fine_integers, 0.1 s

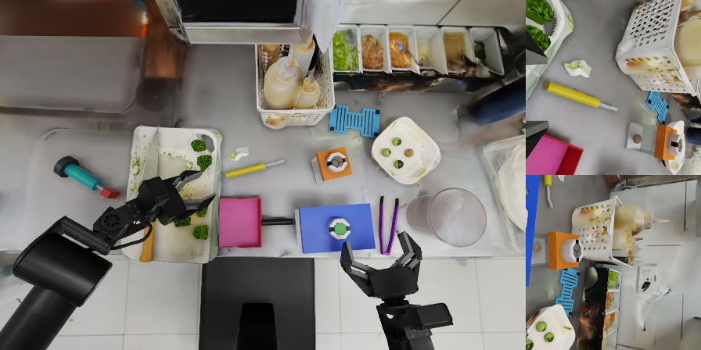R 254 -233 175, 95 15 -28, 16 -99 3, 107. L 351 129 87, 43 -69 -58, -84 -54 1, 55. Camera 293 -6 707, 14 -1 -99, 0 -100 1
25353,-23274,17495,-24416,-2278,-18373,10660,35088,12895,8708,21563,-11726,11007,5523

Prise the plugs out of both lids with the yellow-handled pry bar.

25353,-23274,17495,-24416,-2278,-18373,10660,35920,11607,8309,21175,-12173,10929,5500
